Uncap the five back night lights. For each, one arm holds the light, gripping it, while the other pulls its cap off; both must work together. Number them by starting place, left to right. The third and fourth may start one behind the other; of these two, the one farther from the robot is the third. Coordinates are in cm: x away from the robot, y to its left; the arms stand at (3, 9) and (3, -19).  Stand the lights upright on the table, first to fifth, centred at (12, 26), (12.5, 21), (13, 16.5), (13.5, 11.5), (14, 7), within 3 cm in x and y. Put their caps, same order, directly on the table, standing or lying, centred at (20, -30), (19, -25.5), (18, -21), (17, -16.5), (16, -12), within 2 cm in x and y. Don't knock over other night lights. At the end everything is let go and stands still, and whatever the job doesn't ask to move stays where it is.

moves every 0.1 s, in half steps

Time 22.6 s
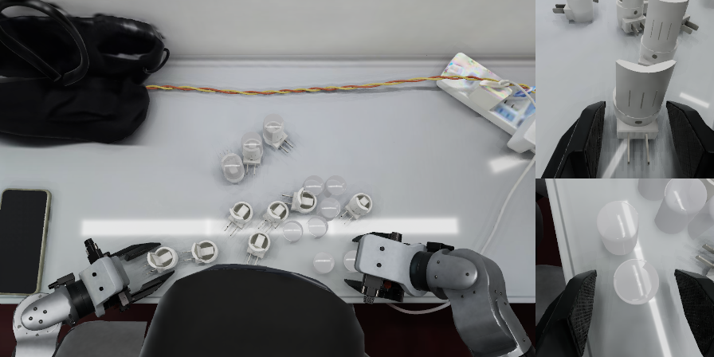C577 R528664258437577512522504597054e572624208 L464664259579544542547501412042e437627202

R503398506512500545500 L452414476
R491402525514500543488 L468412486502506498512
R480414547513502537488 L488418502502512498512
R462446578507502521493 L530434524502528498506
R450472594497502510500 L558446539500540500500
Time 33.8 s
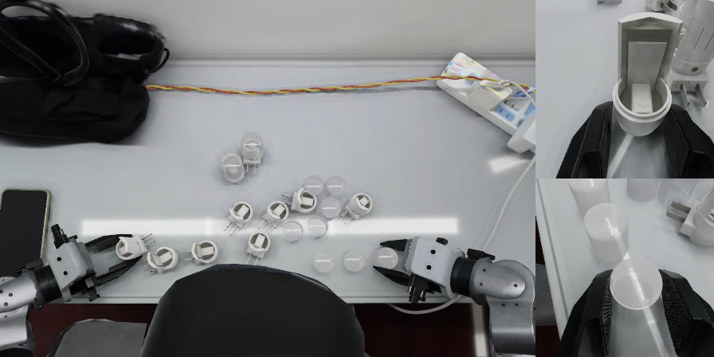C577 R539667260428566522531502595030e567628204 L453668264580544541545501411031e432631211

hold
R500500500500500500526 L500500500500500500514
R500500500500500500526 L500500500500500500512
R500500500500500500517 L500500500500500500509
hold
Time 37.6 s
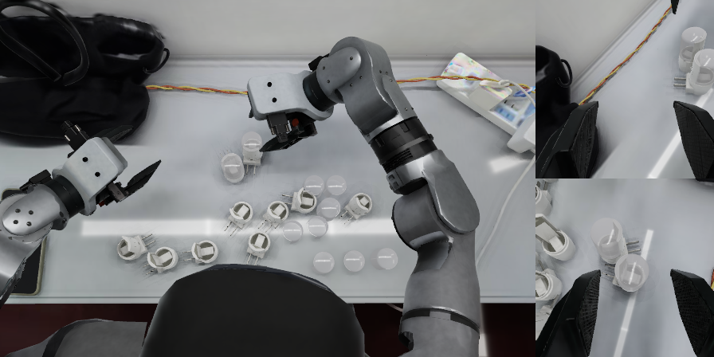C577 R494649300436574478470503595048e544616268 L464639295557552563560526424052e418611224

R487540496
R485558494
R489564495
R494554497
R497542496
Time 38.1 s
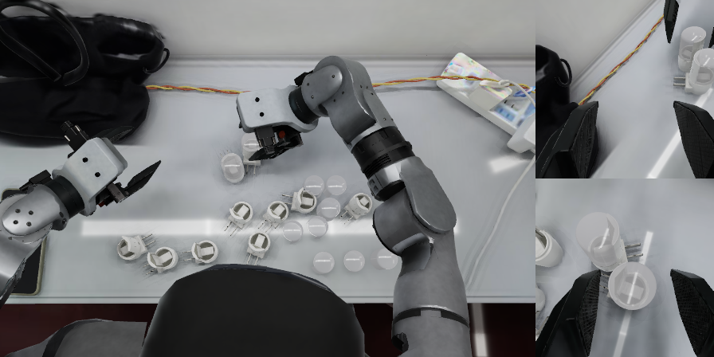C577 R490659300436573478470502595048e539620267 L464639295557552563560526424052e418611224

R502526498499502496469
R503516495497502496469
R503512495498500498483
R503510495498500498486
R503510495498500498486
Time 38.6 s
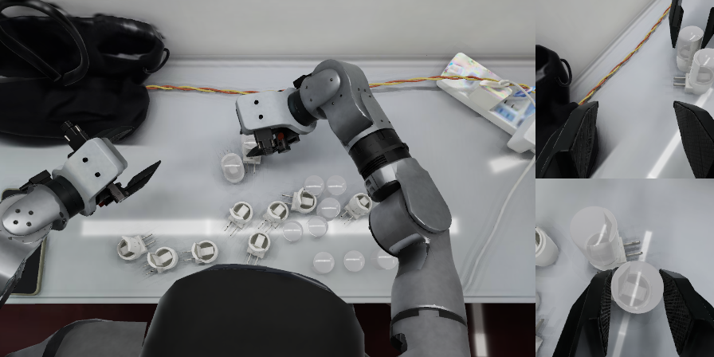C577 R490660300435573478470501595032e539620267 L464639295557552563560526424052e418611224

R503510495497500496486
R507488495
R509464495
R511418494
R507382495
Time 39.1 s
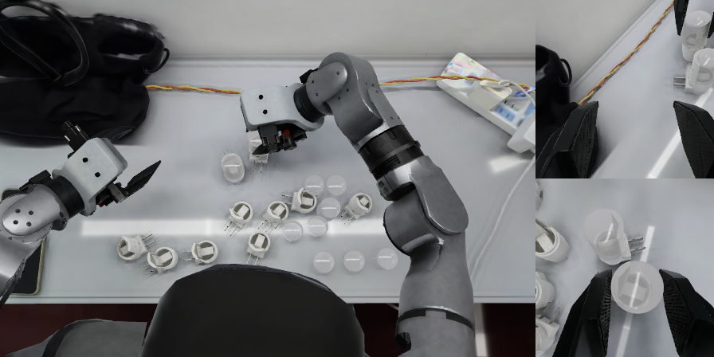C577 R492656299438575478471504596032e542619267 L464639295557552563560526424052e418611224

R493372495501506508490
R479382493500516512490e531448506
R451420497498536518490e522478499
R431456499497552523490
R415484497498560527490
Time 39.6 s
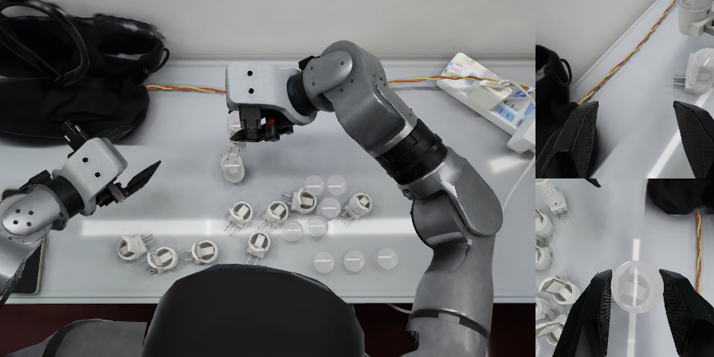C577 R484637300428569494495503600032e547614267 L464639295557552563560526424052e418611224

R420486505502564526490
R422486508507564525490
R429486514509564523490
R446486515511554519490
R464488515510544515490
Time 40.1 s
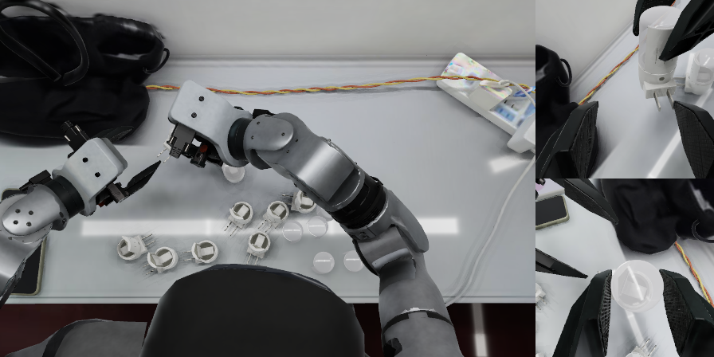C577 R467637300422556528536504593032e535629262 L464639295557552563560526424052e418611224

R486490518509528507490
R498490512506514503490
R503490510506504501490
R498490502
R496490501
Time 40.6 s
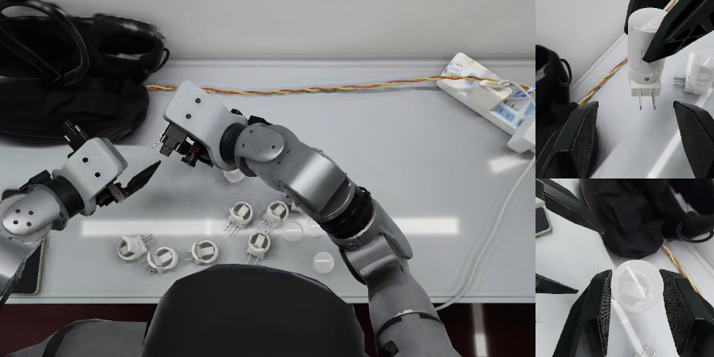C577 R467637301425555536545502589032e532632260 L464639295557552563560526424052e418611224

R496490501
R498494500
R498496500
hold
hold
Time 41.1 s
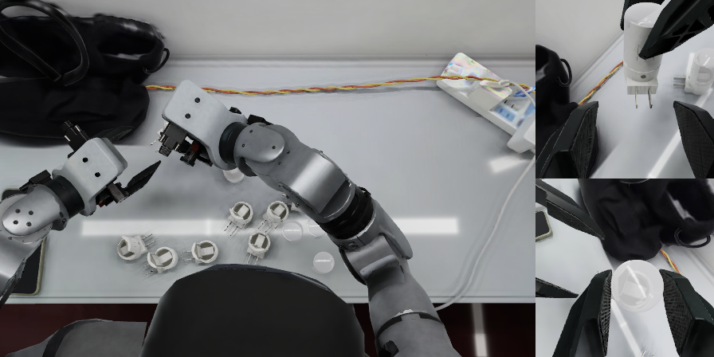C577 R467636302424553537545501590032e532632260 L464639295557552563560526424052e418611225

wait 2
L520508511
L537518521500496502500
L546530530
L544540528494494499500
L532540524494496499500
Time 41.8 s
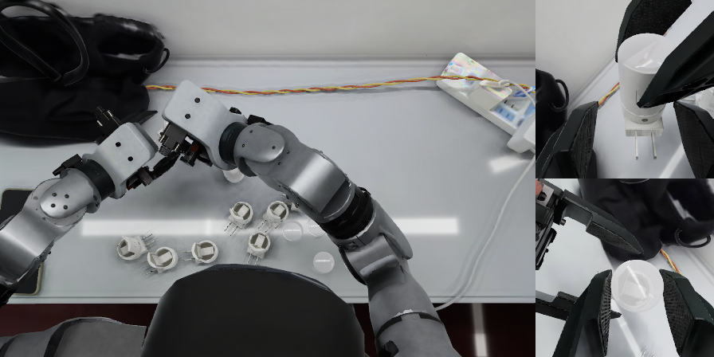C577 R467636302424553537545501590032e532632260 L472641301557550565560529426052e417614234

L520542515490496501500
L507528507494498503464
L500518502494498503464
L498508500498498500477
L500506498498500500486
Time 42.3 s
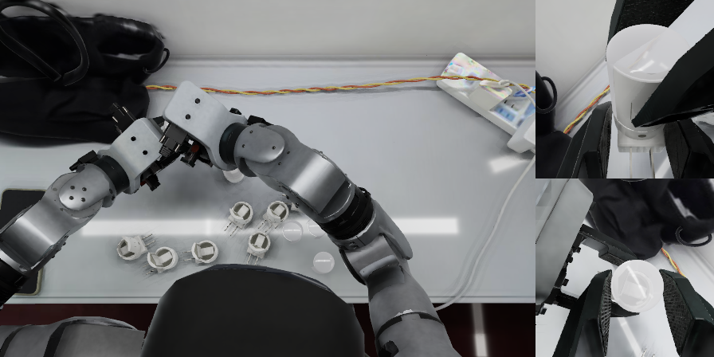C577 R467636302424554537544501590032e532632260 L474645303556552565561527426031e418616238

L500504500498500500486
L498504500498500502486
R500496500500500500514 L498504500
R498496500500500500512 L498504498
R498498500500500500508
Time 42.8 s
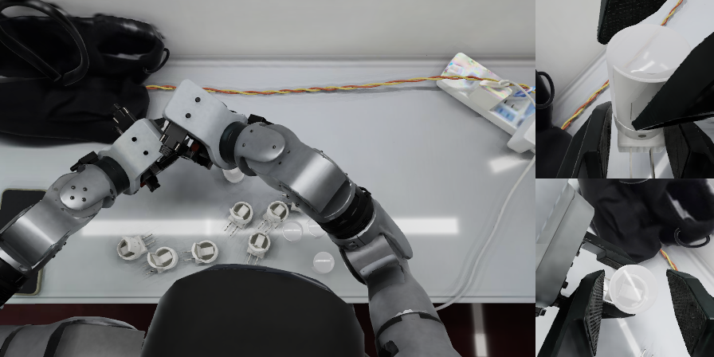C577 R467636302424553537545501590042e532631261 L474646303555554564561526425031e418616238

L502494502
L502494502
L502496502
R500502498502486498500 L502496502500508500490
R499502496505474495500 L502496500498514500490
R499500496511458494500 L500498500496522503490
R495502493511448494500 L500498502494526503490
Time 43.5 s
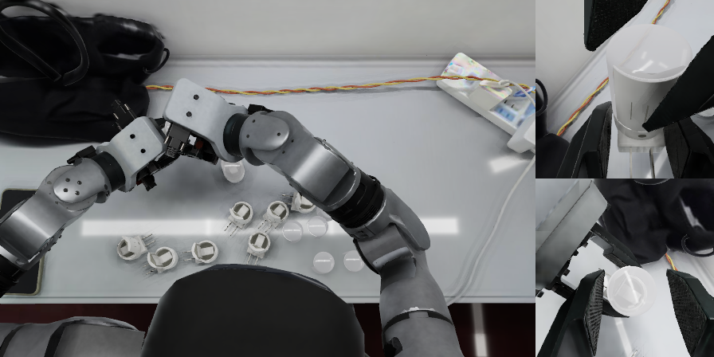C577 R466636301420554526528496596042e536627263 L475645302561555557553525419031e418615239

R495502493513442494500 L500498502494528503490
R497502494513444494500 L498504498492528503490
R502502498513450494500 L498506498493524505490
R504502499512458496500 L498504498495522505490
R506502503508476497475 L498504498496512503490
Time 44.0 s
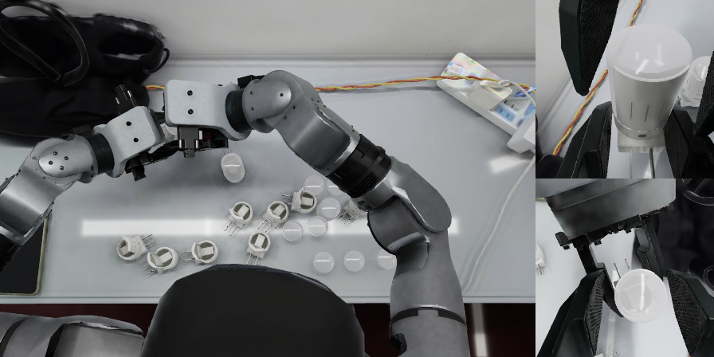C577 R466636299417556499490487599037e538620268 L475645302569558542537522410031e418613243

R505500505504490499475 L496504499498506502490
R502498502500498500486 L496502503
R502496502500498500487 L496500503
R502496502500498500487 L496500503
R502496502500500500487 L496500503
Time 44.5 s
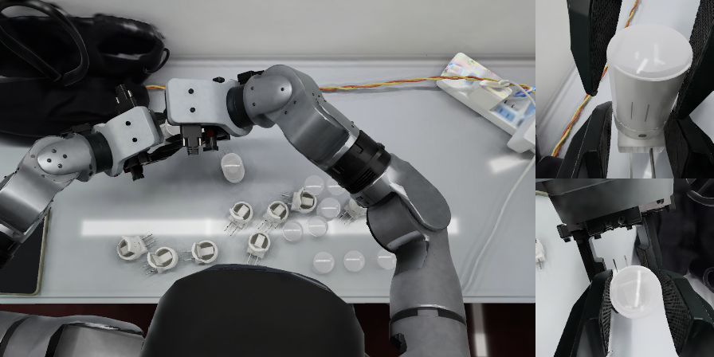C577 R466636299418557497487486598031e538619268 L475645302570559541535522409031e419613243

R504486499 L496500503
R508476499 L496500503
R512454496 L496502503
R515438494 L494506501
R528430484 L492512499494496503490
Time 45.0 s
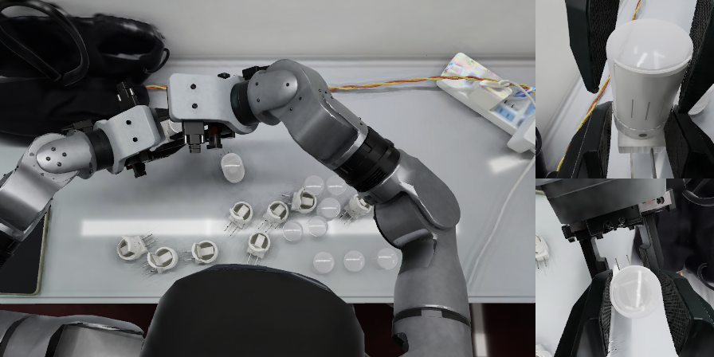C577 R468631298419558498488487598031e541617268 L476643302571557541533524409031e419613243

R543428478499502506490 L486520500491492505490
R574466462497510505490 L490502485497494496490
R596500449492514503490 L490492473501496492490
R611518441492518503490 L475486453500490486490
R609514439496516503490 L469472448504486483490
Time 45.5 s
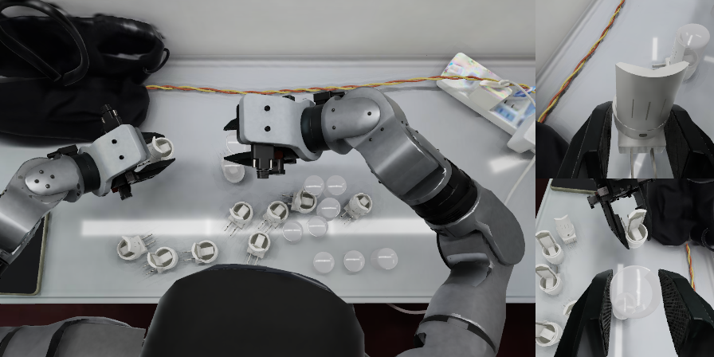C577 R489628289418558503497492600031e558619259 L468649295567562542542515410031e418611235

R611516439496516503490 L457470437506482481490
R611516441498516502490 L455458439511482478490e515506387
R611516443499516504490e564512374 L450466432509484481490e527508383
R612512445499516504490e547504367 L448474426506484483490
R614510450503516504490 L447482420504486483490
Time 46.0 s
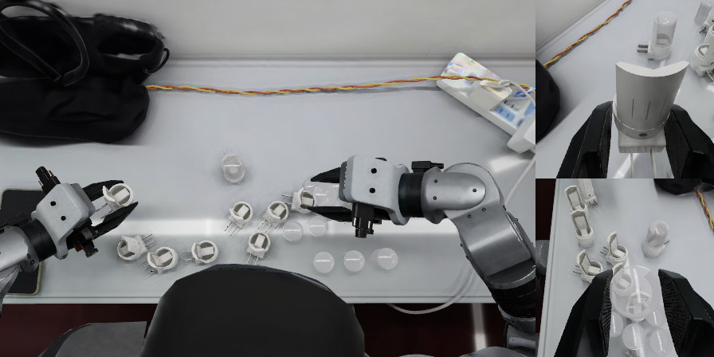C577 R514635275418557509511500599031e573622232 L455645279566552554559508420031e422610212

R621512453502518500490 L445486419502484484490
R621514455504518499490 L445500423502484484490
R626514461504520499490 L447510424502484484490
R624530461503520495490 L464534446502488486490
R622548459499520492490 L481554462499492490490
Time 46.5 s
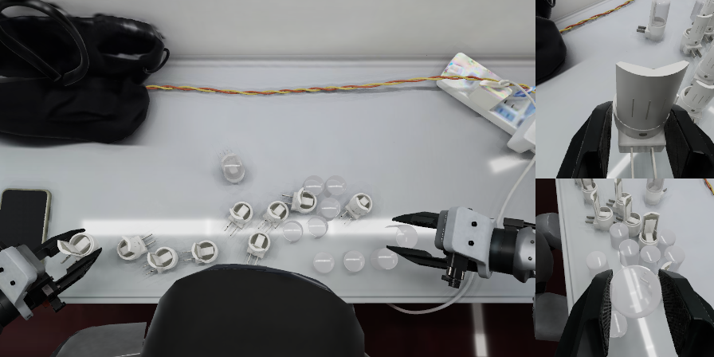C577 R540641264420556519524502597031e574620209 L444648265564544562569503427031e430613200

R594580465495516480490e493490467 L495574480
R569606474490512473490e498490486 L500586484
R536612483488504473490 L502582486e521566517
R518608487489504477490 L504574483e523556517
R509584489489502481490 L504554485
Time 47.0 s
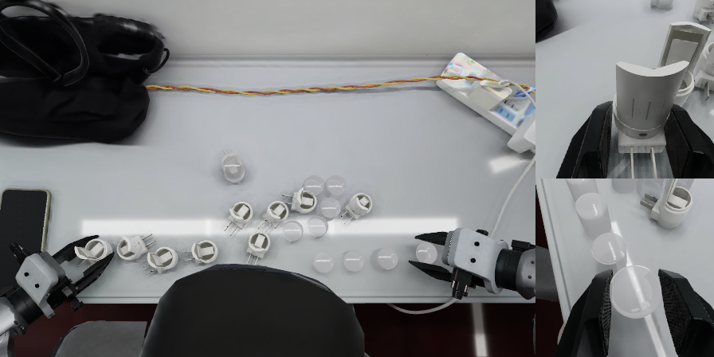C577 R550661261431569520529501596031e572622207 L443664265564543563570502428031e434626204

R507566489490502483490 L504540485
R507538491493502491490e504494501 L506522487
R505520491495504497490e504490499 L507510489
R505508491 L509508489
R503504494 L509508489
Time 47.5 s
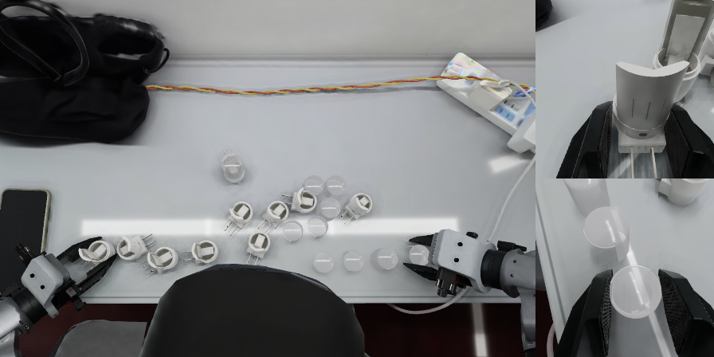C577 R550667261435573518529502596031e572622208 L443667264565543563569503427031e434629206

R505504491 L509508489495500497490
R505504491 L507508489495500497490
R503504494 L507508489494502497490
L505508489495500497490
L505508489
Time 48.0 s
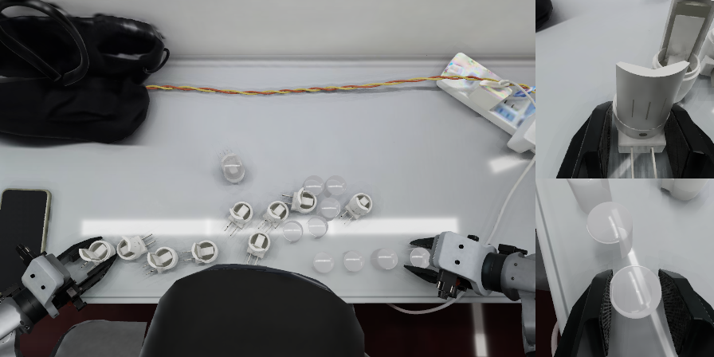C577 R550668260435573519530503595031e572622207 L443667264564543563569504428031e434629206

L507506491
L507506491494500497490
L507506491494500497490
L505508489494500497490
L505508489
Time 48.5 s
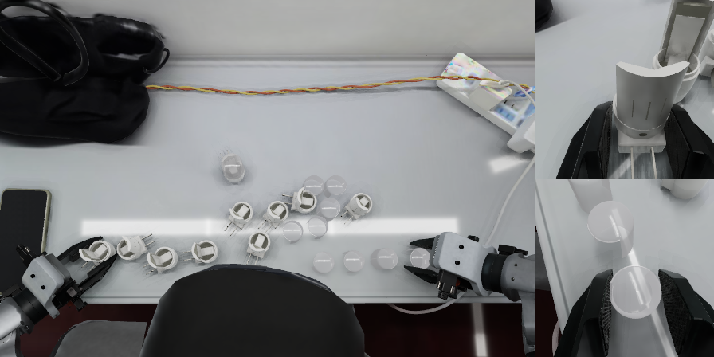C577 R550668260435573519531503595031e572622207 L443667264564543563569503428031e434629206

L505508489
R500500500500500500525 L503502495498500498514
R500500500500500500525 L500498500500500500512
R493476505503502506517 L500480500502504500508
R483452510506504513500 L500458502504508499500
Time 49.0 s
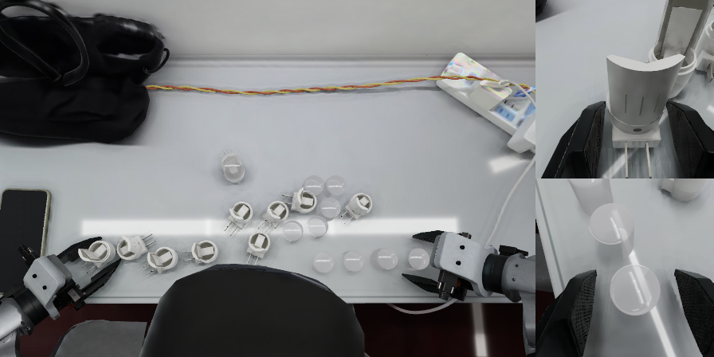C577 R550666260434572519531503595054e572621207 L443667263565545561568501426042e434628205

R463416521509510525500 L502428500504514497512
R448396531514514530500 L506408501504518497512
R419404543514518526493 L522404513504526497506
R400422554511520519493 L538412525505532495500
R384454556503520508500 L553428537505538493500
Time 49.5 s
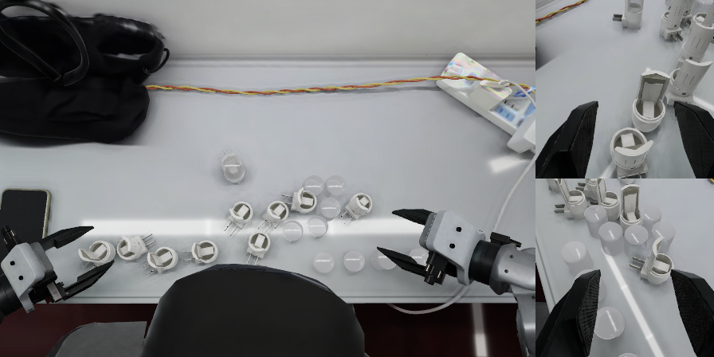C577 R536648269426558534543501590048e573619207 L447651265576546547552500415053e427617206

R378480553498522500500 L562442540505540493500
R373502545492522497500 L569454545503542495500
R374516541489520493500 L573462547503542495500
R376526535485518492500 L575470546501542496500
R379536529480518487500 L575474544501542494500
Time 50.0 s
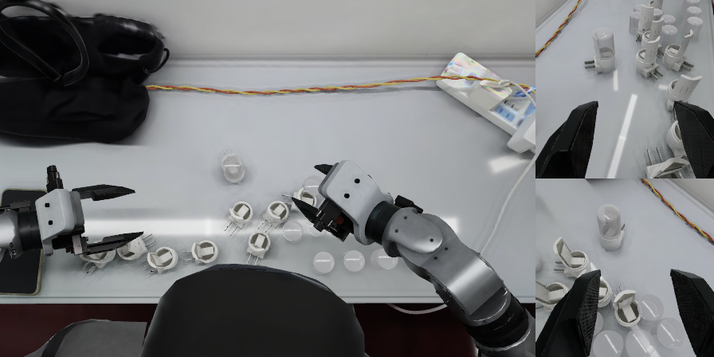C577 R508644284433557547558501581048e567632230 L461643274587545519521501402053e420616221

R385538528480516485500 L568478539499540494500
R395534532483516482500e358538598 L561482536497536494500
R421530529489514481500e397510562 L548488526495528497500
R434522521492510485500 L539492517495522497500
R459510512497504492500 L521494507497512496500
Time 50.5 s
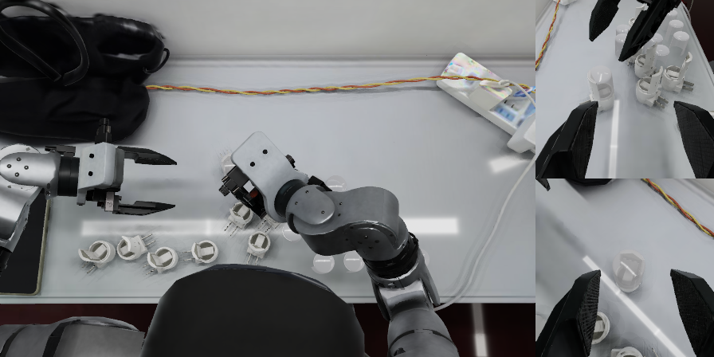C577 R488649292444567549568503573048e542640249 L472640281590544498498500400053e419618238

R480504505 L508492503500506498500
R494498501 L502492500
R490492499 L503490504
R490492499 L505488503505502495500
R490492499 L505488503505502495500
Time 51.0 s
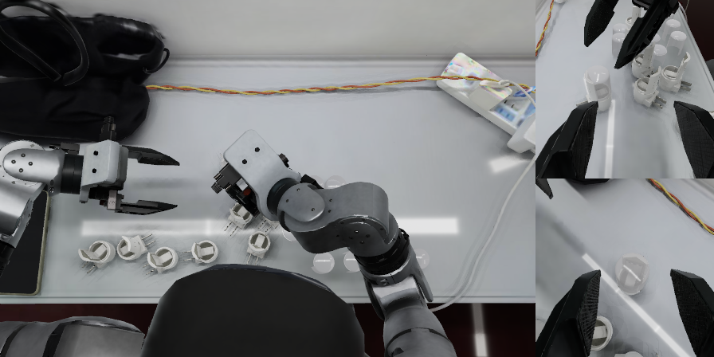C577 R487650292445568549568502573048e540640249 L473641281590544496497499400053e419619239

R492494499 L505488503506502497500
R494496499 L503490504
R496496501 L502494502
L502496502
hold
